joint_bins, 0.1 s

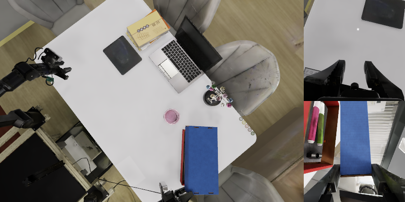R joints -41 105 -53 -36 -50 -63, 435 -530 172, 96 -24 -14, 13 -3 99, 55. L joints 9 90 -64 -1 45 -2, 352 351 146, 47 8 -88, 17 -99 0, 35. Camera 533 -142 1063, 6 7 -100, 77 -64 0

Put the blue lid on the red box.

128 128 128 127 128 129 140 128 128 128 128 128 128 100
